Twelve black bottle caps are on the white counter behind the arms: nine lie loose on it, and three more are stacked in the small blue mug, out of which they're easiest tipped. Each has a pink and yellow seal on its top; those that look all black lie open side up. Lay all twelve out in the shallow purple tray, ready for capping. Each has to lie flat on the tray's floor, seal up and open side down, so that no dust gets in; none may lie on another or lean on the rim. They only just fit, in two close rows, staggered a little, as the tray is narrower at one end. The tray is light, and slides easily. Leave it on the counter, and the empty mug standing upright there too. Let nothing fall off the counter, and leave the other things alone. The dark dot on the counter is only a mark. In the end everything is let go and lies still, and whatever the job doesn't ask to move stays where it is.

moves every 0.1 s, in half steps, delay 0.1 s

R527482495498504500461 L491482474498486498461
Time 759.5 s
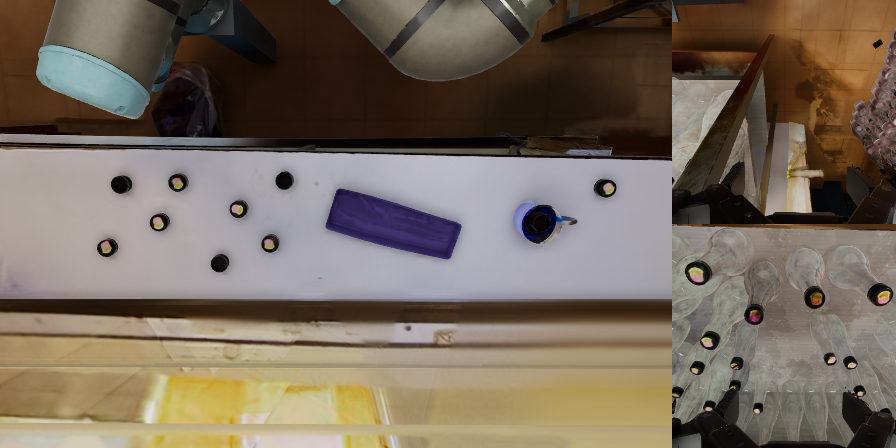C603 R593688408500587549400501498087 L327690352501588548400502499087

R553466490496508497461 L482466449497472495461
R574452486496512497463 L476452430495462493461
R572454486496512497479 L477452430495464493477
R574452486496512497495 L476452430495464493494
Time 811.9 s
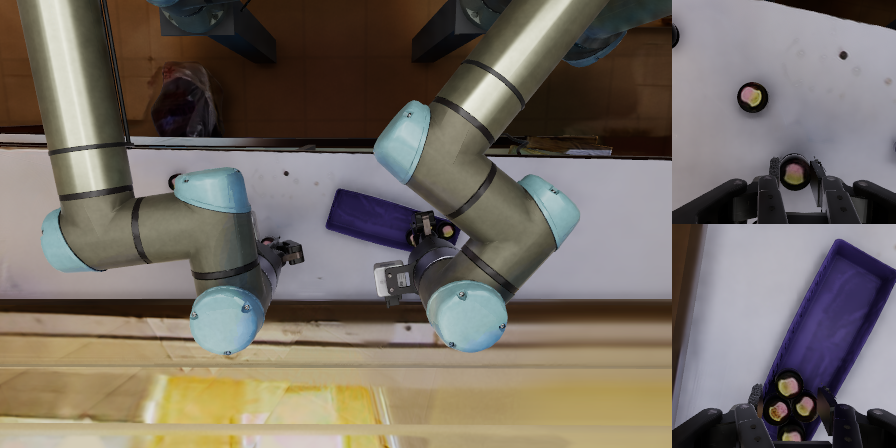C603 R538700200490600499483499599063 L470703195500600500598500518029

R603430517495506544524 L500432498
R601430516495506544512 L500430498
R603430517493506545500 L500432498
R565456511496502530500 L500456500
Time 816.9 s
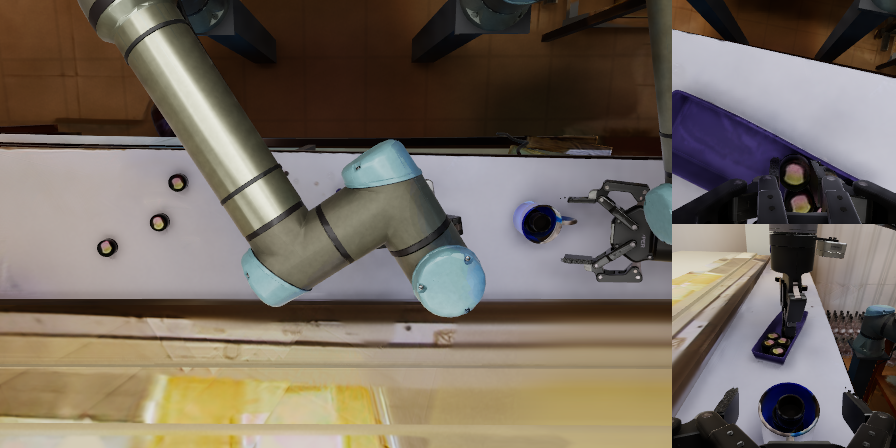C603 R584692207412547496495500600087 L529707206500600500598500518029

L500500502500500500510
L500500502502500500506
L500486502502500500509
L500472500500500500509
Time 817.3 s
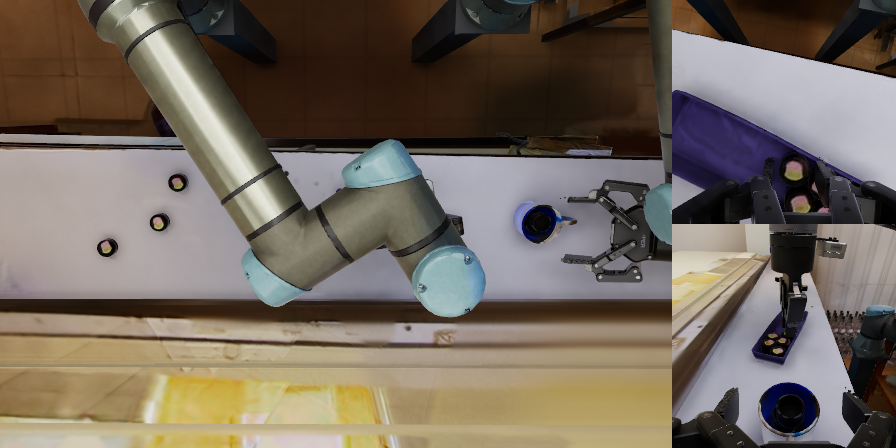C603 R584692207412547496495500600087 L529707207500600501598500518039

L461452500500500500509
L422440503
L393428503
L393430505
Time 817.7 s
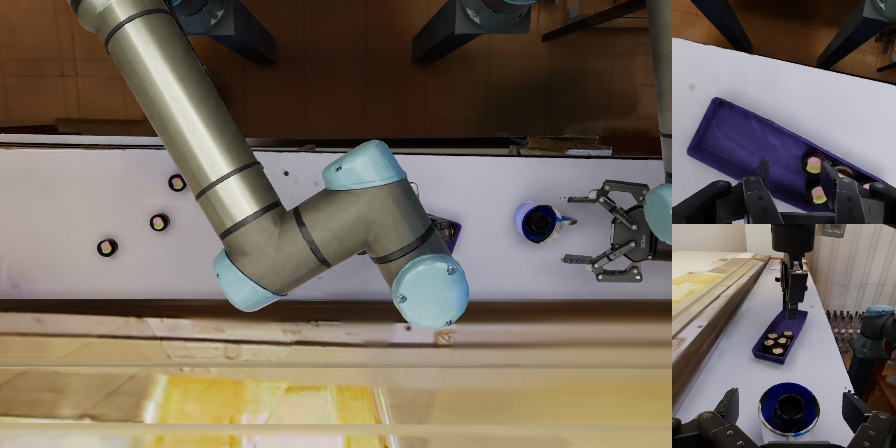C603 R584692207412547496495500600087 L518697207500600501598500518047

L432458503
L471482502
hold
hold
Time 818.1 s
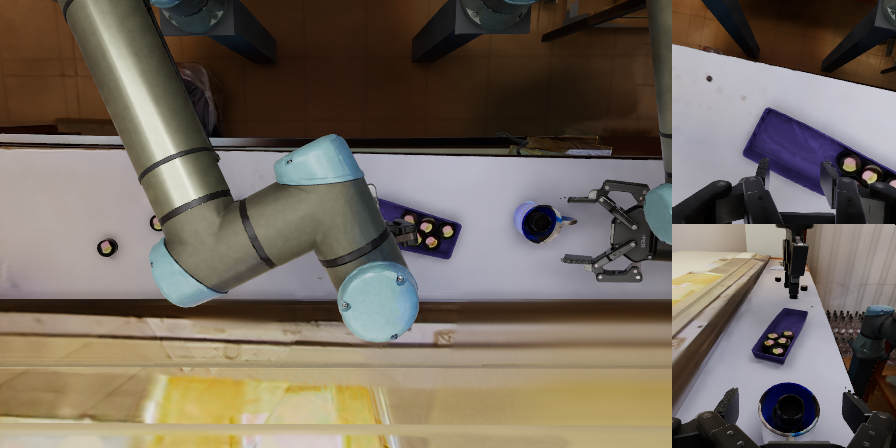C603 R584692207412547496495500600087 L510691207500600501598500518047

L476504495
L411512486
L330526482
L277538493
L271548513
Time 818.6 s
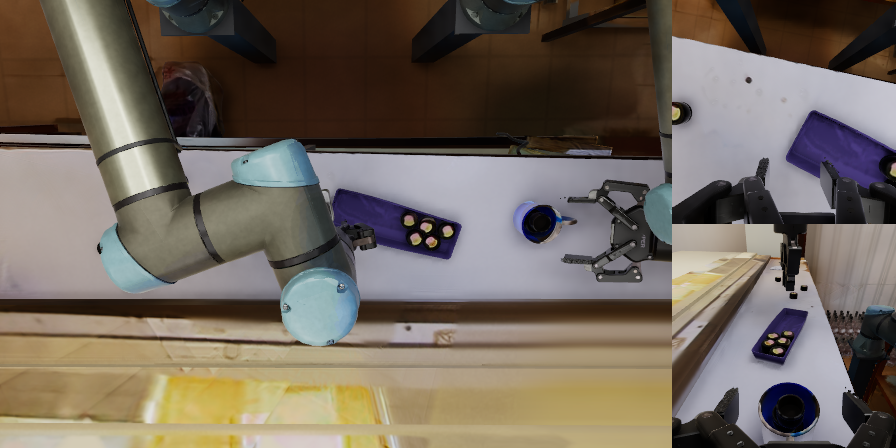C603 R584692207412547496495500600087 L485696205500600501598500518047

L305548528
L372538527
L442518517
L487504505
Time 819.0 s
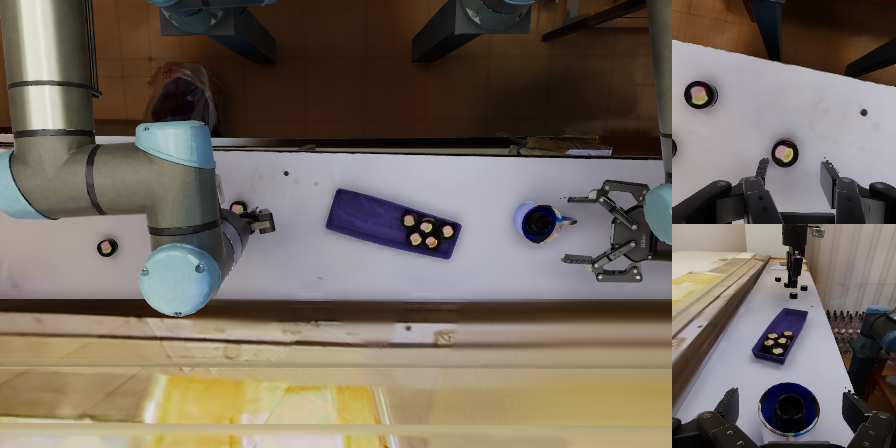C603 R584692207412547496495500600087 L459702209500600501598500518047

hold
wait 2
R496510499
R492520500
R488528500
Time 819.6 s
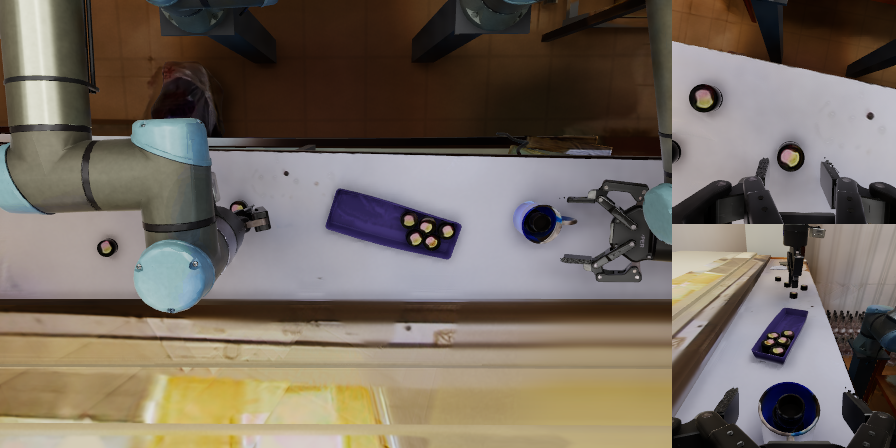C603 R583693207412547496495500600087 L458703209500600501598500518047

R486528499
R486528499
R486528499
R486526499
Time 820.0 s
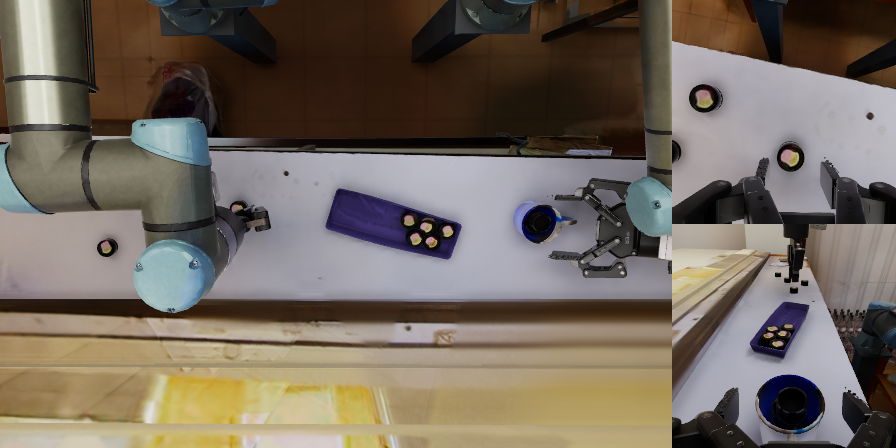C603 R581698207412547496495500600087 L458702209500600501598500518047

R486526499
R486526499
R486528499
R492518500500500500460
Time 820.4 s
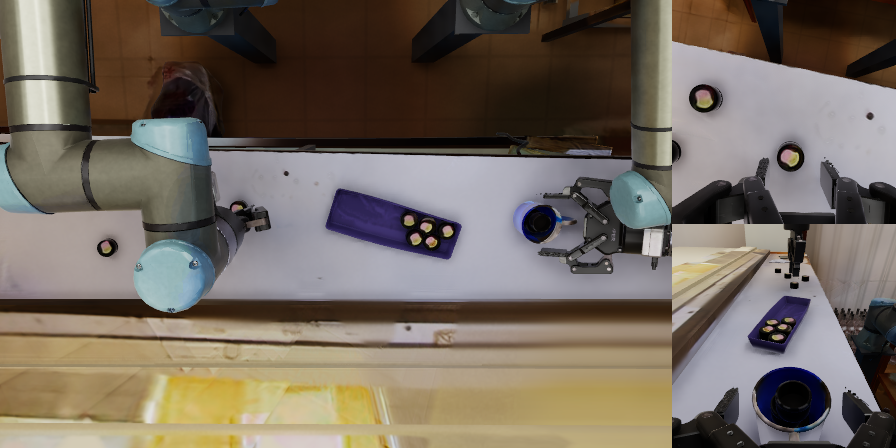C603 R578704207412547496495500600087 L458702209500600501598500518047

R496508499500500500460
R500498500500500500460
R500500500500500500460
R500500500500500500460
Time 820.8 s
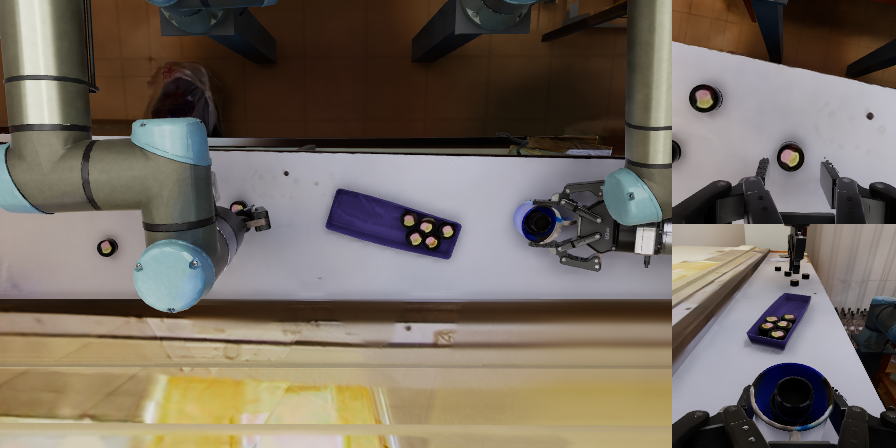C603 R578705207412547496495500600063 L458702209500600501598500518047

R500500500500500500460
R500488500500500500460
R500476500
R507476497501502484490
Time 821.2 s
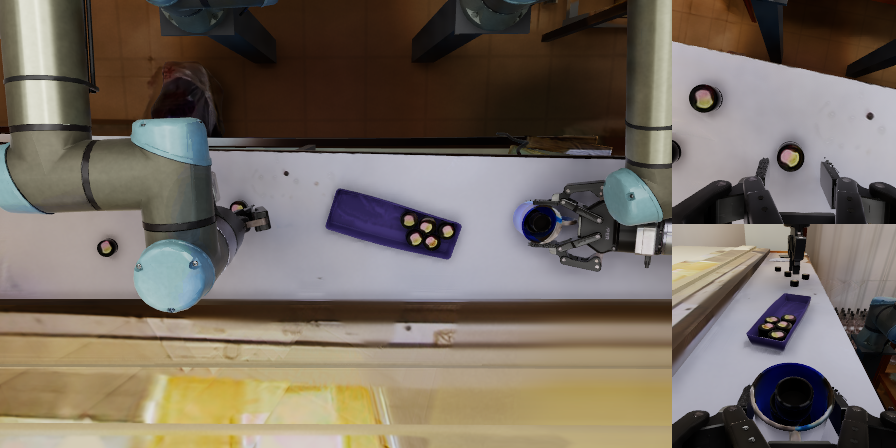C603 R578704207412547496495500600063 L458702209500600501598500518047

R511486496500502467490
R513494495501504455490
R511494496501502455490
R511494496501504455490
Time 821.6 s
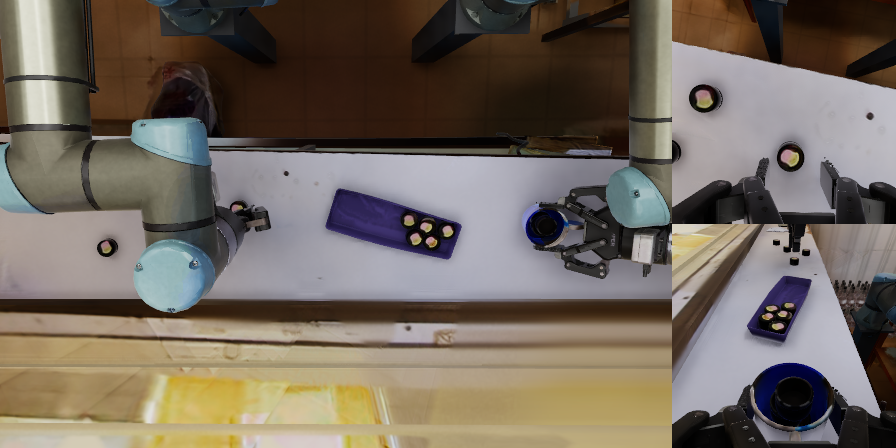C603 R580701206425566498497500600063 L458702209500600501598500518047

R511496496501502457490
R509498494501504457490
R509500494501502457490
R507500493499504455490
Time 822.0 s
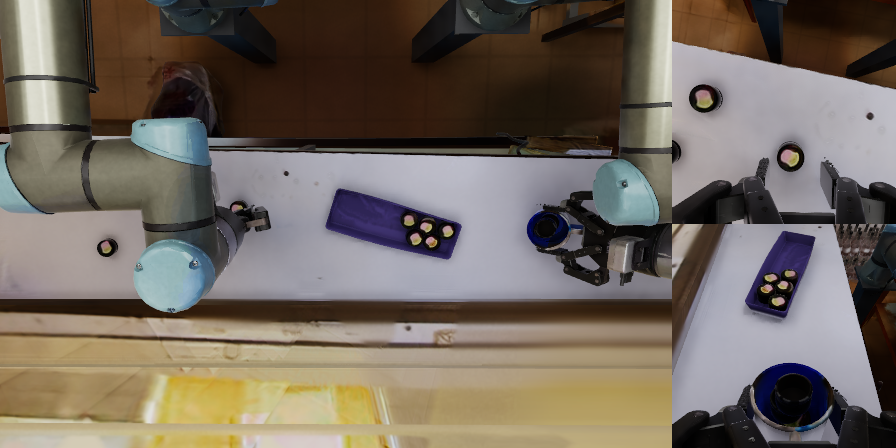C603 R582701205446584500499500600063 L458702209500600501598500518047

R509500496499502455490
R507502495499504455490
R507504495501502455490
R503506495501504457490
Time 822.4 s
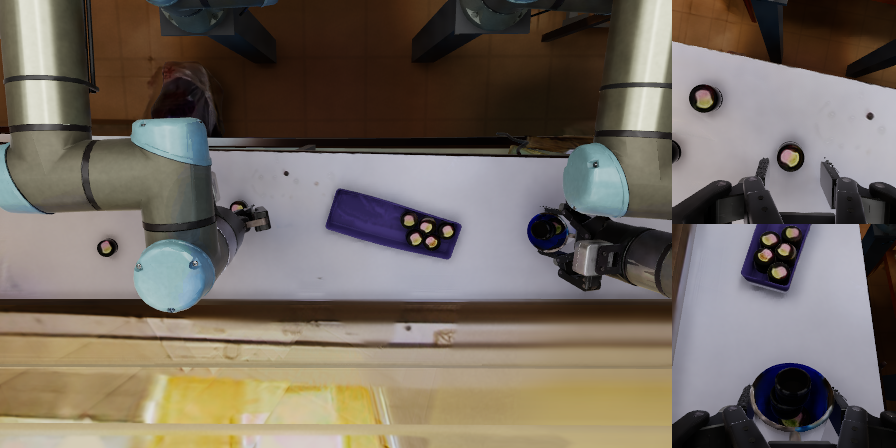C603 R583701205469595500501500600063 L458702209500600501598500518047

R503506495499502457490
R503508496499504457490
R503508496499502455490
R501512496499504455490
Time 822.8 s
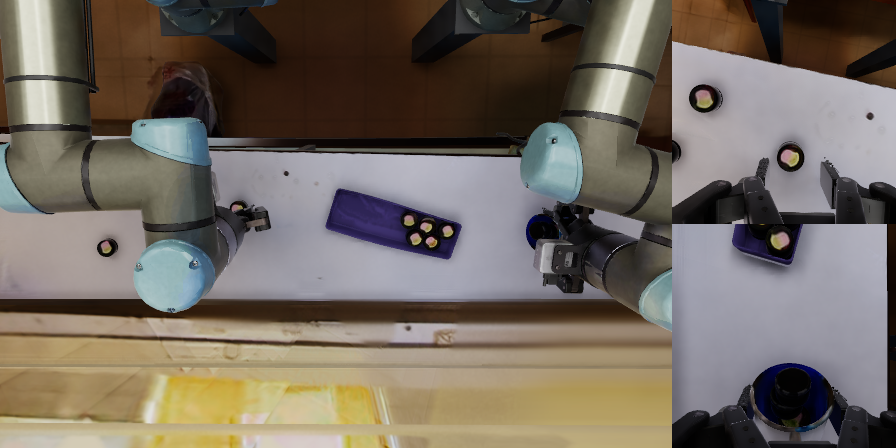C603 R584703204500600500503500600063 L458702209500600501598500518047

R501512496499502455490
R499516496499504457490
R499516496499502457490
R497518495497502456490
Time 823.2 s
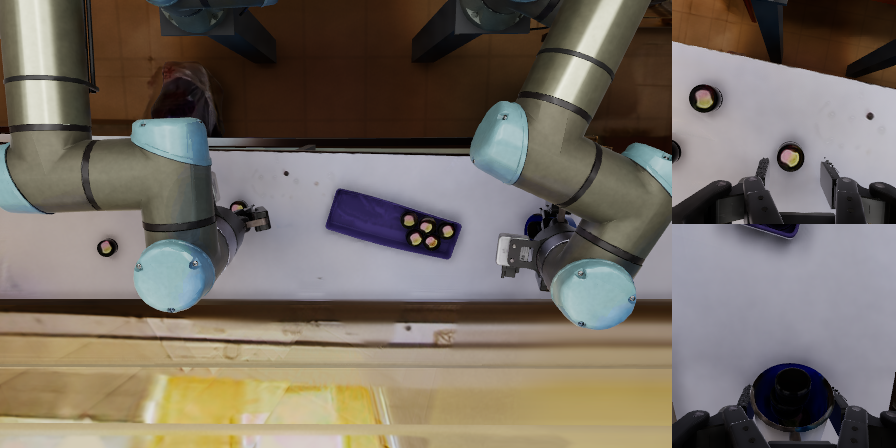C603 R584705203527596498505500600063 L458702209500600501598500518047

R496516497497502454490
R494508499499502455490
R494498501499500455490
R498492500499500457490
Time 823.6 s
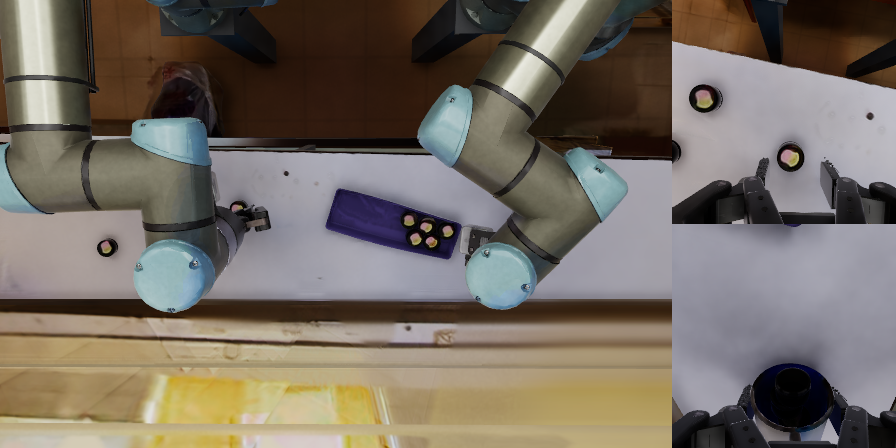C603 R583706203554584497506500600063 L458702209500600501598500518047

R502492498497500456490
R504492499497500454490
R504494499497500454490
R504494499497500454490
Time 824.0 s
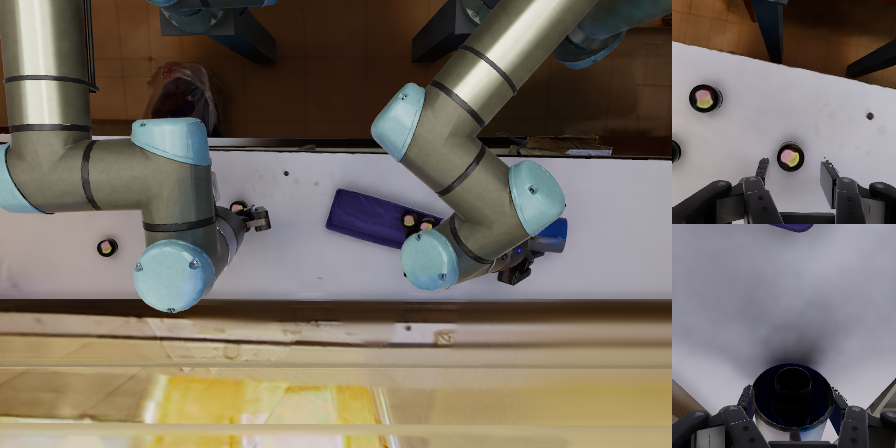C603 R584705203575566496506500600063 L458702209500600501598500518047

R504496499497500456490
R515496499497500473490
R525500497500500490490
R533500499
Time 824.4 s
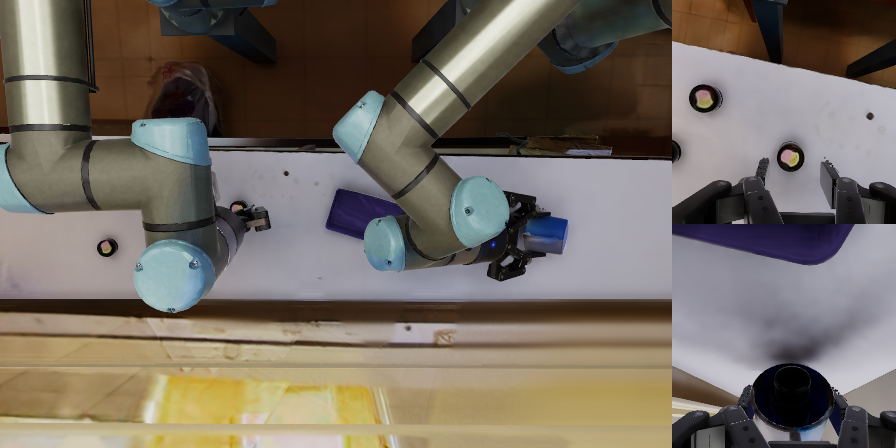C603 R585704203586550494506500600063 L458702209500600501598500518047

R533500499
R533500499
R533502499
R533500499
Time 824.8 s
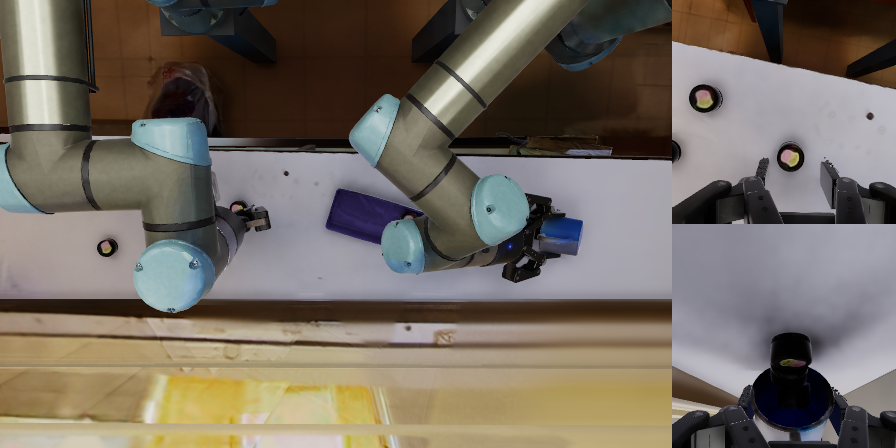C603 R592704202586551495506500600063 L458702209500600501598500518047

R533500499
R535500497
R533500499
R522500500
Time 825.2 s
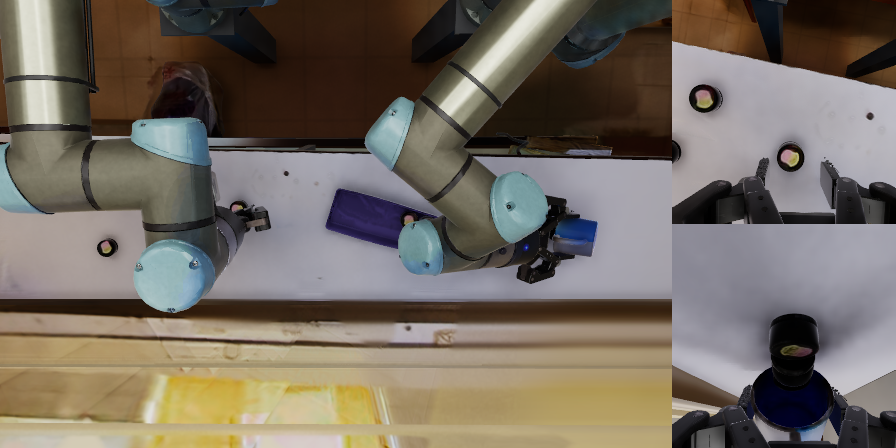C603 R598704202586551495506500600063 L458702209500600501598500518047

R516494499502500513490
R515488499501500527490
R518480500503500537490
R516480499502500539490
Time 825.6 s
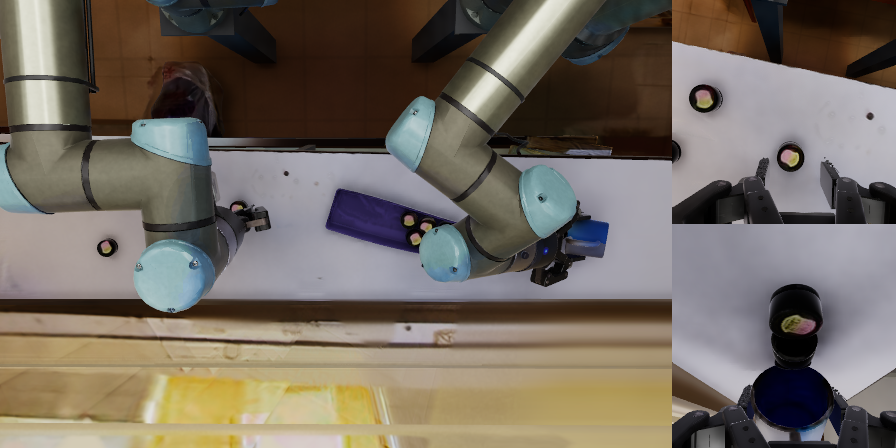C603 R600703202581559495506500600063 L458702209500600501598500518047

R516480499502500539490
R516480499502500539490
R518478500503500537490
R518478500503500537490
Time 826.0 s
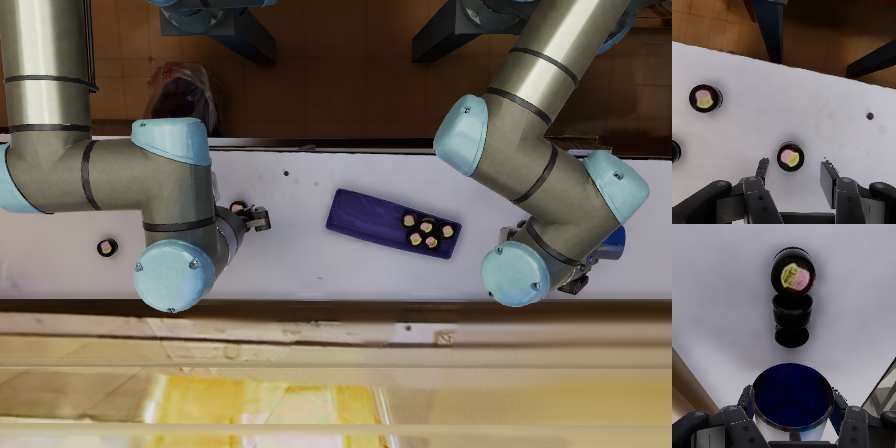C603 R604699201561579496506500600063 L458702209500600501598500518047

R516480499503500537490
R516480499502500539490
R510486500501500525490
R504494499500500510490
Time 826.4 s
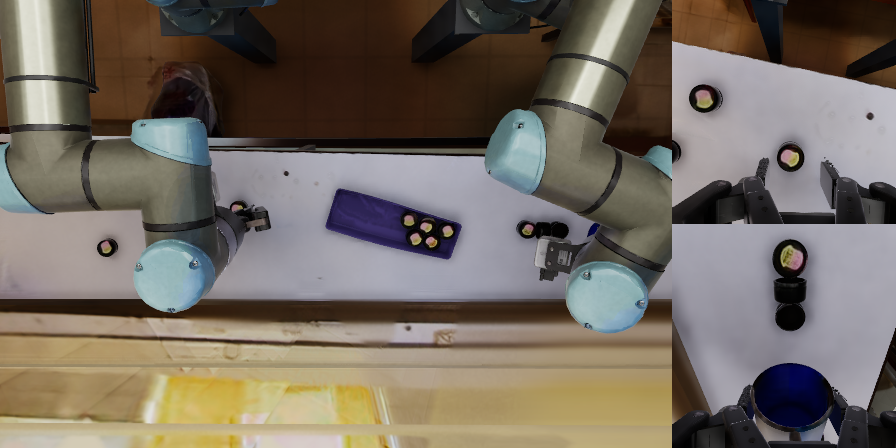C603 R606695201544590497506500600063 L458702209500600501598500518047

hold
hold
hold
R502504498501500516490
R505508497502500531490
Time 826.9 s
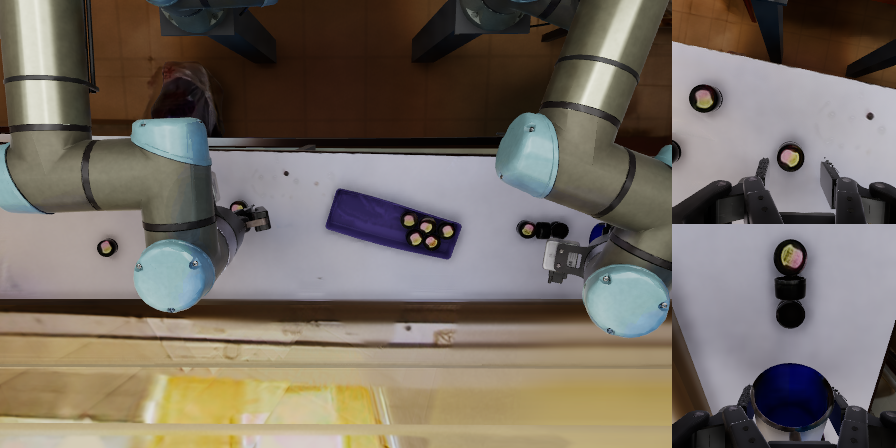C603 R606695201540591497506500600063 L458702209500600501598500518047

R507508495503500544490
R505508495503500544490
R506508493503500544490
R506508493501500543490
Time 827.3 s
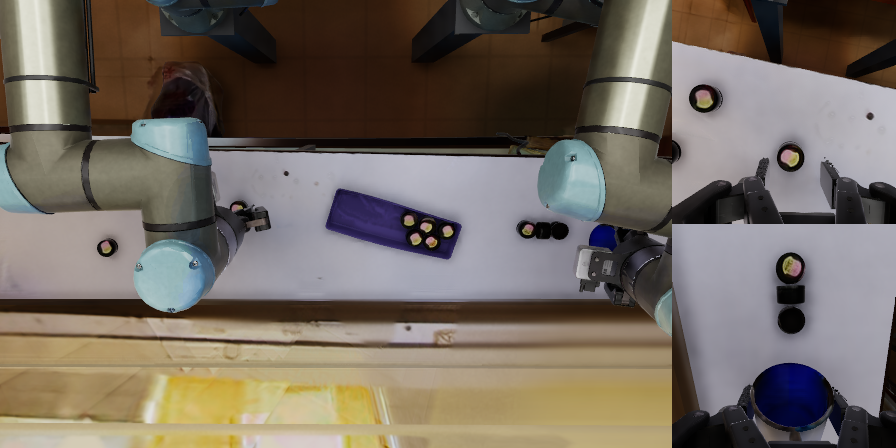C603 R607697201517599499506500600063 L458702209500600501598500518047

R506506493501500543490
R507506493501500543490
R506506493503500544490
R506506493503500544490
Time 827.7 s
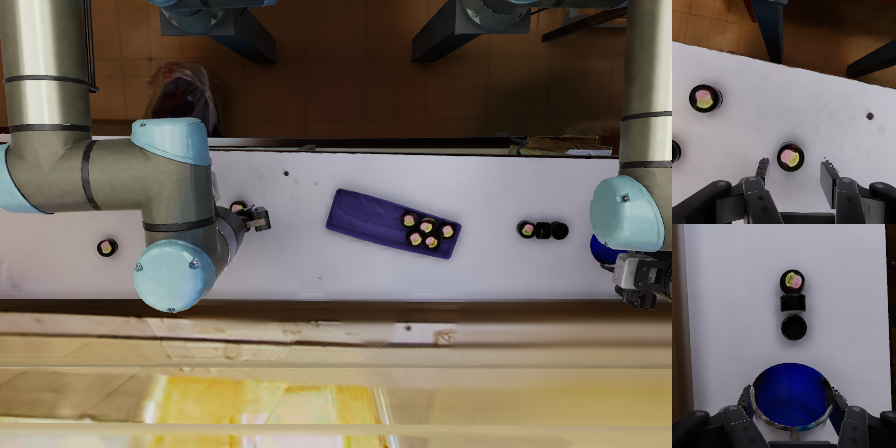C603 R608698200490599500506500600063 L458702209500600501598500518047

R505506495503500544490
R507506495502500541490
R507506495502500541490
R507506493501500543490
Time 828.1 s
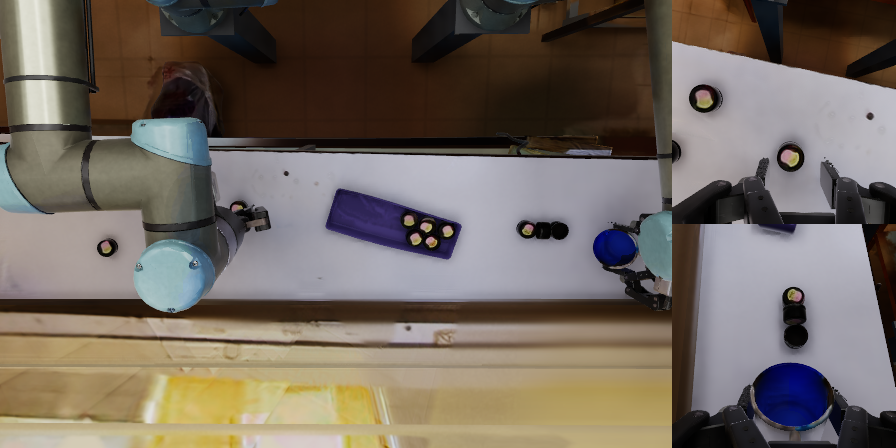C603 R609699199460592502506500600063 L458702209500600501598500518047

R507506493503500544490
R507506493503500544490
R507504493503500544490
R507504493501498543490
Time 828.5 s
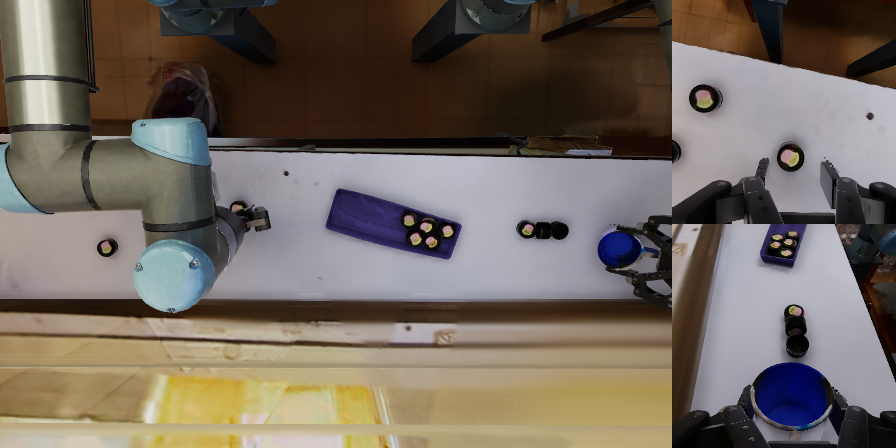C603 R611700198437577504506500600063 L458702209500600501598500518047

R507504493501498543490
R507506493501500543490
R507504493503500544490
R505502495503500527490
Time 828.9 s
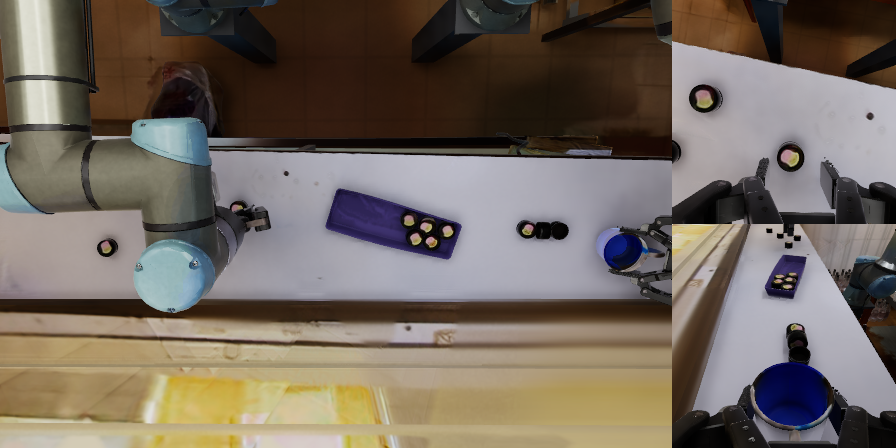C603 R612701197420560505506500600063 L458702209500600501598500518047

R502500498502500511490
hold
hold
hold
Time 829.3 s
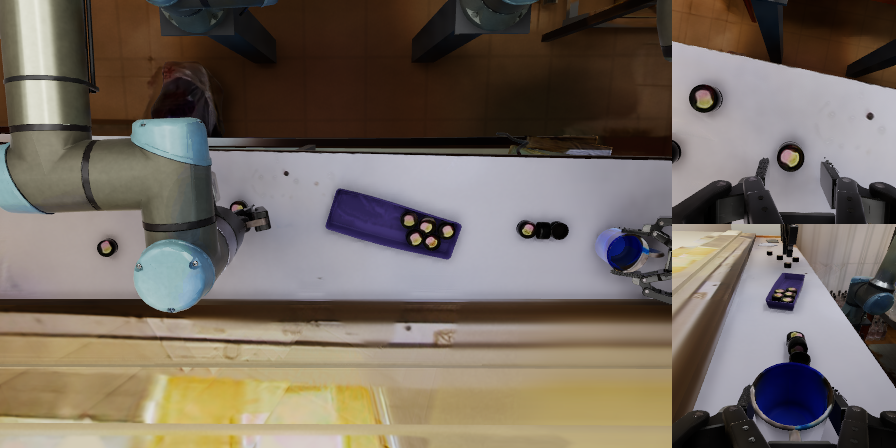C603 R612701196415553506506499600063 L458702209500600501598500518047

hold
R509504498499508504490
R517506497499518506490
R523510497500526508490
R523508498501526506490
R521510498500524508490
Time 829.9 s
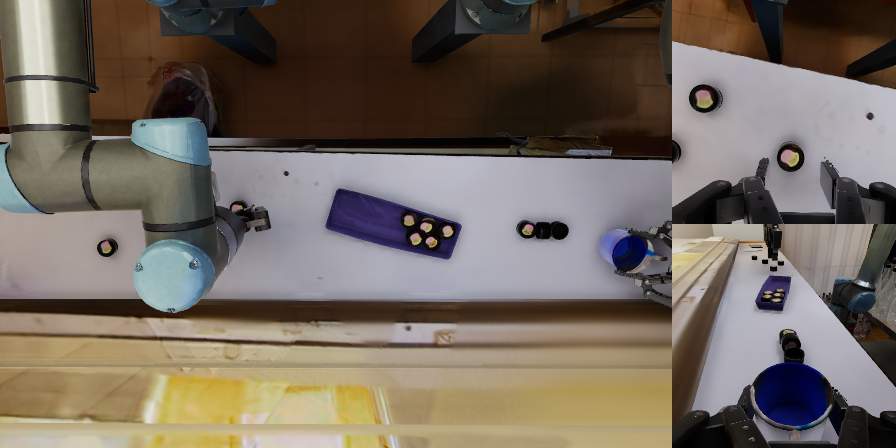C603 R615703196415549517519500598063 L458702209500600501598500518047

R521508498500524508490
R513510498501516506490
R506512499500508502490
R500508500
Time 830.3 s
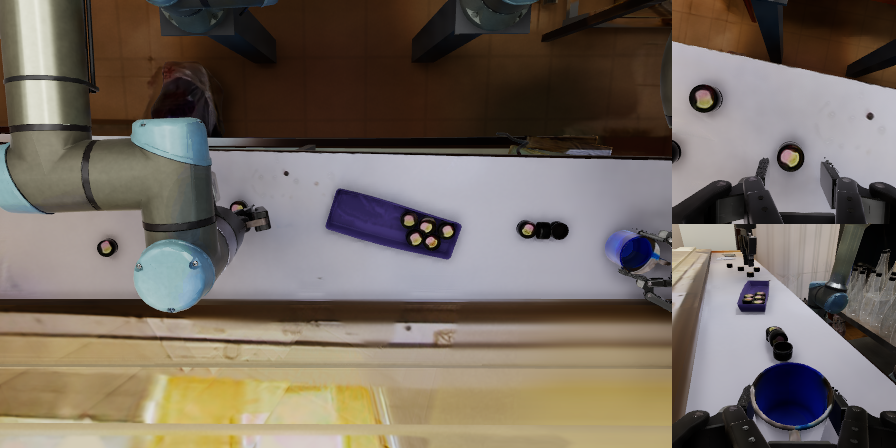C603 R618704196415546526530501596063 L458702209500600501598500518047

R500504500
R500502500500500498525
R500502500500500498525
R500500500500500500525
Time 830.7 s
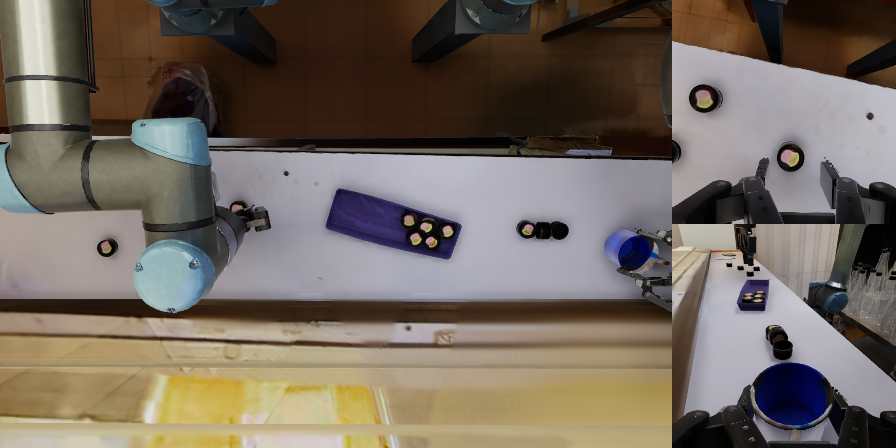C603 R618704196415546526530501596067 L458702209500600501598500518047

R500496500500500500517
R504476499498500491500
R509460498494500478500
R511444496491500472500
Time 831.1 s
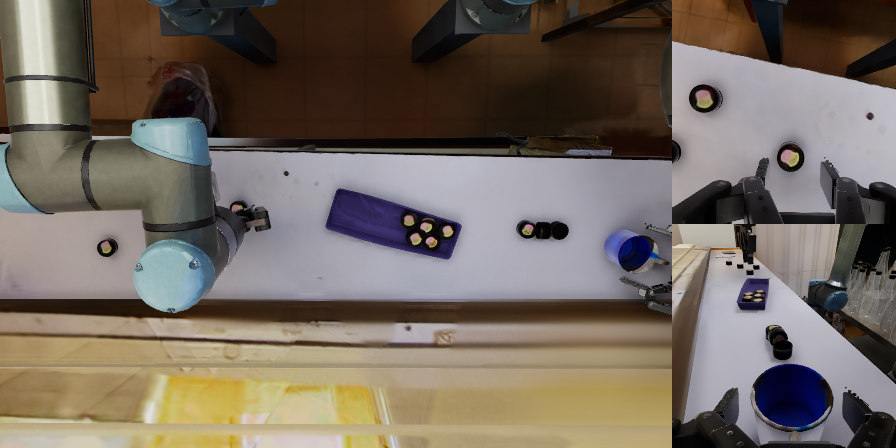C603 R619701196418551526530500595088 L458702209500600501598500518047

R511444498489500471500
R511444496491500472500
R511444498489500471500
R473438503491494465461
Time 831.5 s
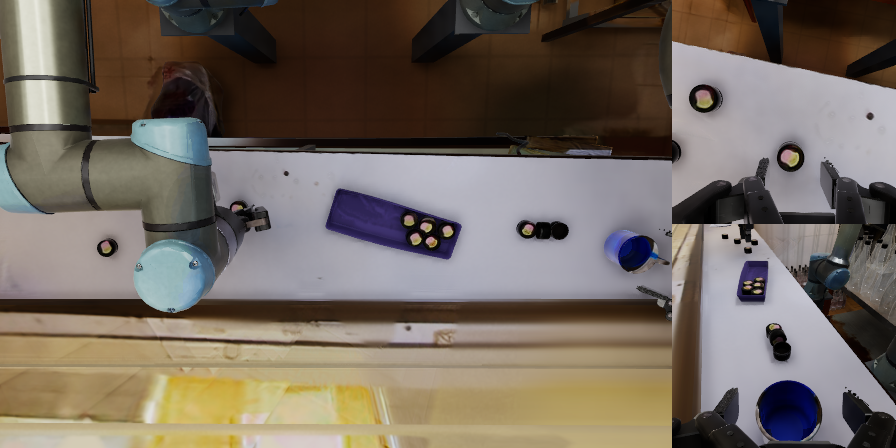C603 R621692195428566522530500595088 L458702209500600501598500518047

R436434512492490460461
R409432518493486456463
R411434517493488456479
R411434517490488457495
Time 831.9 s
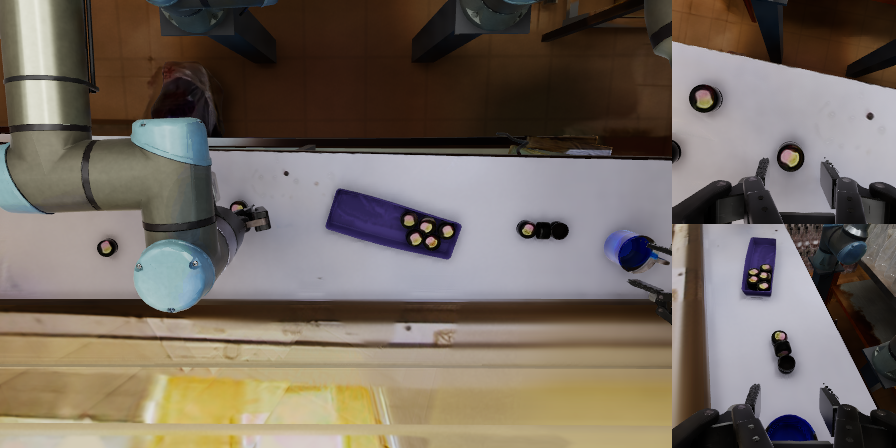C603 R610681197444582515524498597051 L458702209500600501598500518047

R411432517493488456500
R445456511493490472500
R476480505498496487500
hold
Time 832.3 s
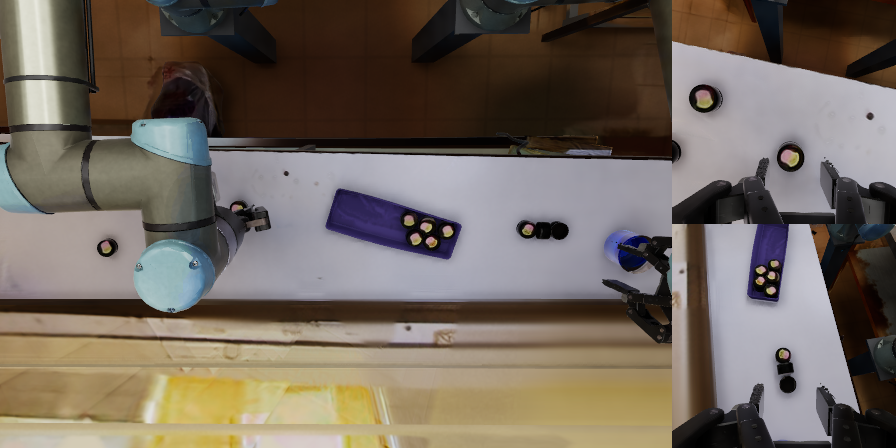C603 R596671199464593509518498598048 L458702209500600501598500518047

hold
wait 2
L498504502
L495510503
L495516505
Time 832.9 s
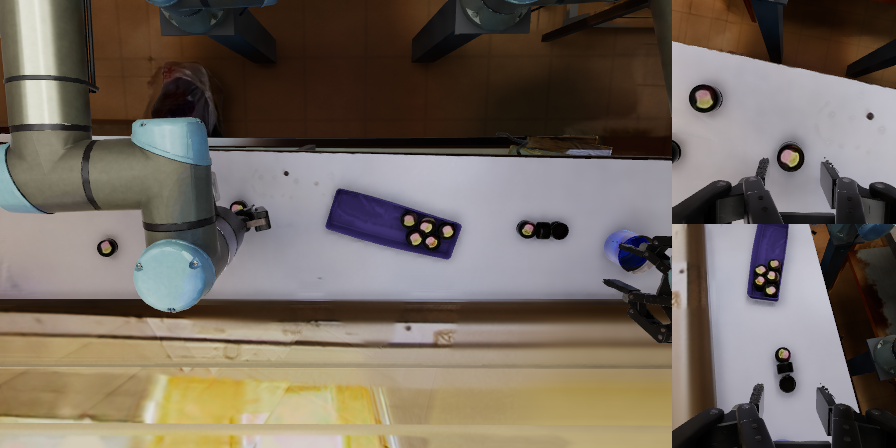C603 R596671199464593509518498598048 L458703210500600501598500518047

L495516505
L497520504
L498524502
L500528500
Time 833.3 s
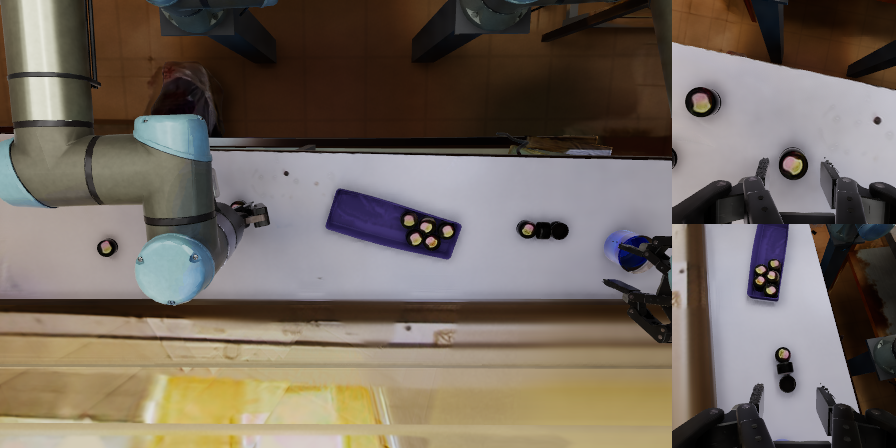C603 R596671199464593509518498598048 L457707210500600501598500518047

L500526500
L500518500500500500460
L500508502500500500460
L500502502500500500460
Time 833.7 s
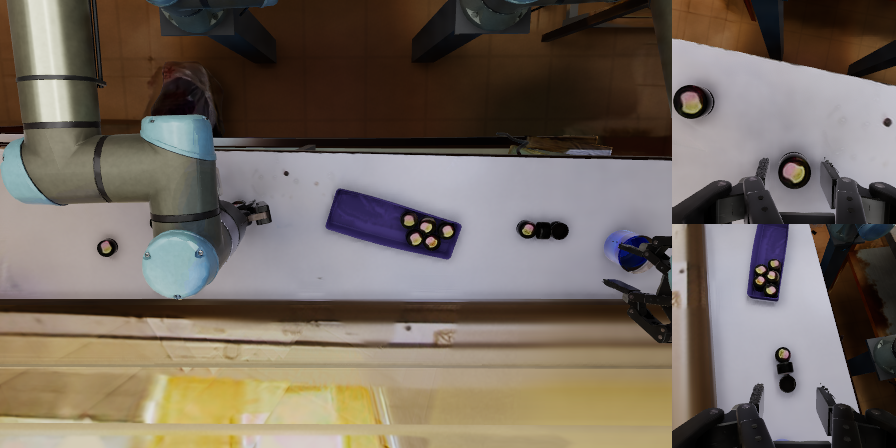C603 R596671199464593509518498598048 L457710210500600500598500518031

L500500502500500500468
L498500500500500500471
L498500500500500500471
L500488500500500500471
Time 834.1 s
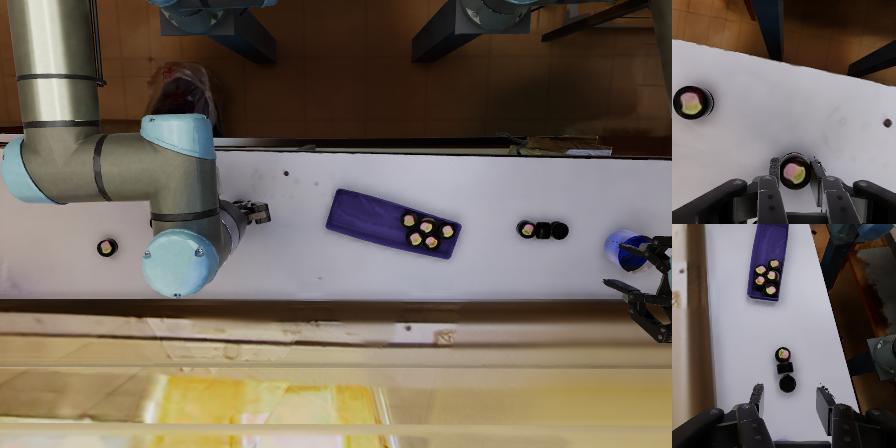C603 R596671199464593509518498598048 L457710210500600500598500519029

L500476500
L538452493
L578440489
L607430485
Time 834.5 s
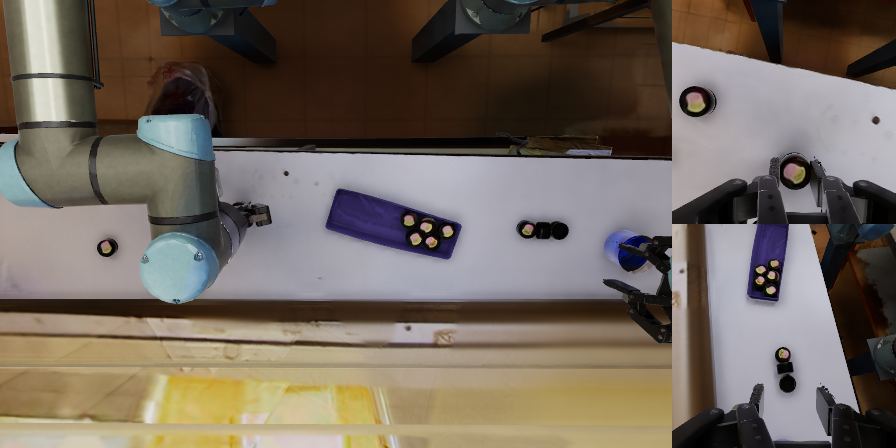C603 R596671199464593509518498598048 L461705210500600500598500518029

L605432485
L566458489
L530482494
hold
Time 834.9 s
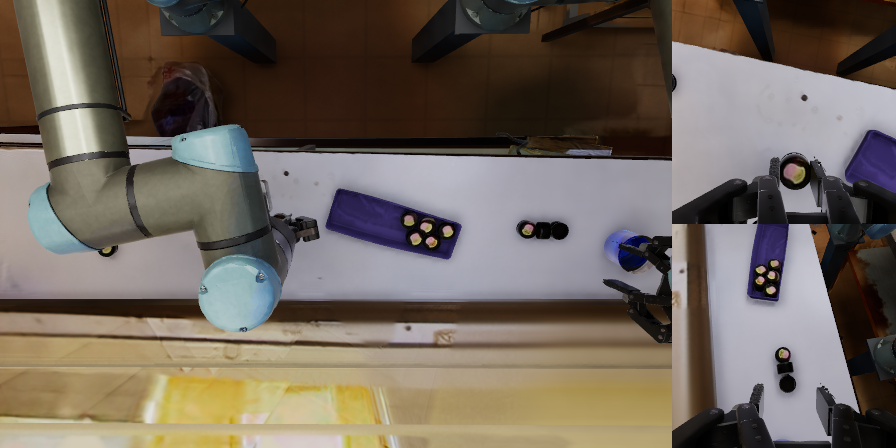C603 R596671199464593509518498598048 L476695208500600500598500519029

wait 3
R494508501500498498500
R481528502500498488500
R464558507503496476500
R449580510501494465500
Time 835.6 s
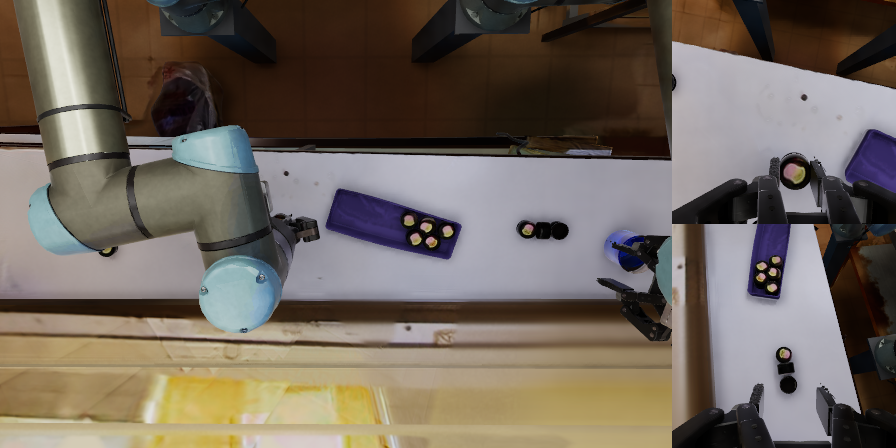C603 R594674199468594509517496599048 L476694207500600500598500518029

R442594513497490463500
R444596513491490462500
R452588515488490467500
R461572510487490473500
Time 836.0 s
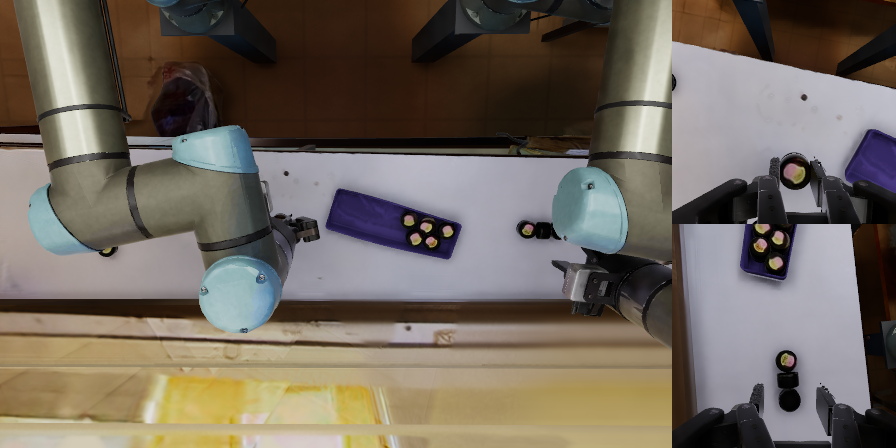C603 R583693201493600504509496599048 L477694207500600500598500518029

R476546509491492484500
R489520504495496493500
R498504502
hold
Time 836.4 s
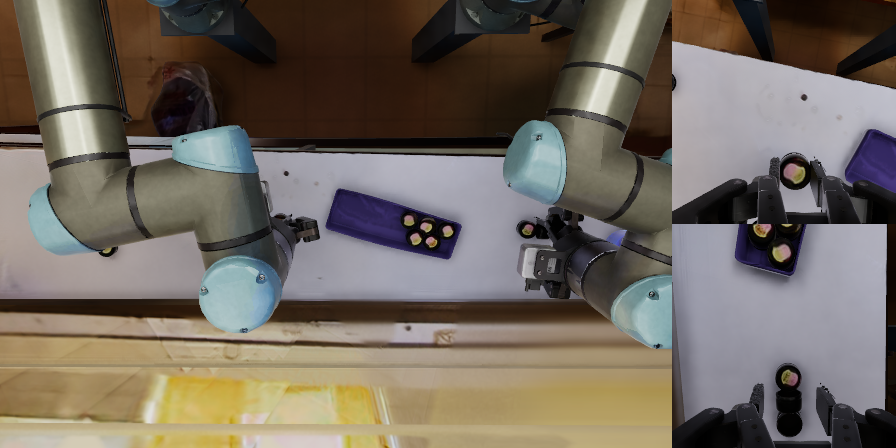C603 R580699202499600500506500600048 L477694207500600500598500518029

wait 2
L524502493
L587508473
L668520457
L727536458
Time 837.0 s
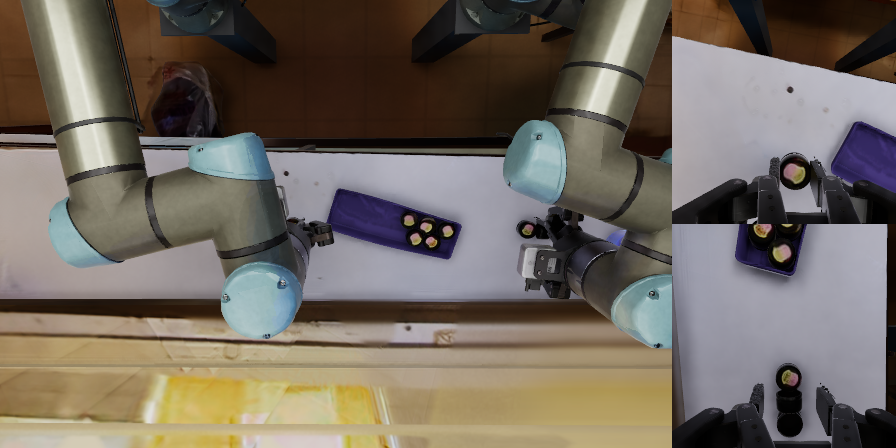C603 R580699202499600500506500600048 L490696203500600500598500518029

L731546478
L672538496
L583520503
L520506500
